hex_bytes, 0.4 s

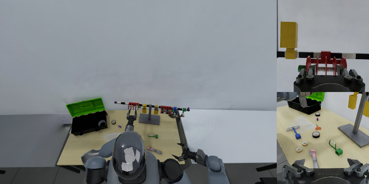R 269 1040 296, -67 57 47, 57 0 82, 103. L -80 950 643, 12 -1 99, -99 2 12, 50. Camera 1242, -2 74 68, 100 3 0

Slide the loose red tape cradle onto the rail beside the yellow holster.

8008008008008008000008057887F9800800800ED0
